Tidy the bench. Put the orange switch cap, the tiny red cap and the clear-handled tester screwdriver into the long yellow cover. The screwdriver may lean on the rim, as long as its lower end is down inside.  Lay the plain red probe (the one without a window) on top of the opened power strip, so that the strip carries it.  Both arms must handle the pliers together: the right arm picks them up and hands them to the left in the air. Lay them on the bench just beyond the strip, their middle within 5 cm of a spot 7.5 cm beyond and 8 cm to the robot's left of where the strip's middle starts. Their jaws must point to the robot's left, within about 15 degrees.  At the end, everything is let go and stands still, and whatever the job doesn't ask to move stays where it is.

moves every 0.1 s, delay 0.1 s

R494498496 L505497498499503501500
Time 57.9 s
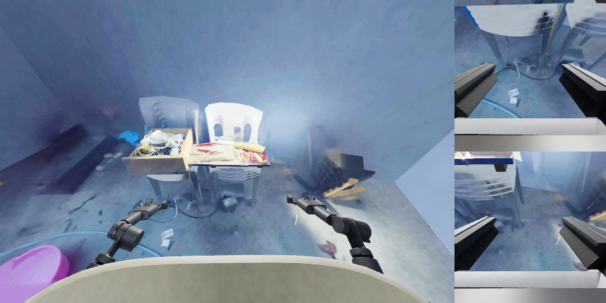C539 R605692378499563578600501501079e607642240 L399699372498567574600500503079e395642237 E500539

R490496491498500500500 L510494494498506501500
R477489483495500500500 L521488489497512503500
R467484475494500500500 L530483485496518504500
R459481470493500500500 L537479482494522505500
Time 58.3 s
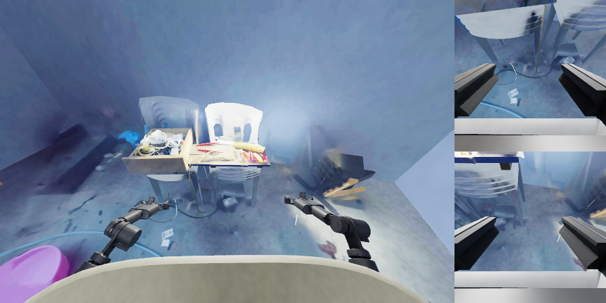C539 R595687372499567574600501501079e603642239 L407694368508570571599504484079e387640239 E500539

R455480467492500500500 L542476480493525507500
R463486461490501499500 L543474480493526506500
R475488480495500500500 L524483489496515503500
R486490469493500494500e636447595 L524484489497515503500
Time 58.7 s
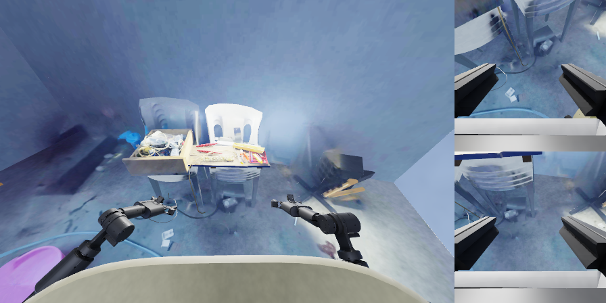C539 R573681364494573568600506502079e606637250 L422687364524577559588510453079e373635252 E500539

R474485460491500494500e585431613 L539477481494523505500
R470478459491500494500e528442598 L544471481494526506500
R465474462491500495500e483463572 L544472480494526506500
R457473469493498497500 L543472480494526506500
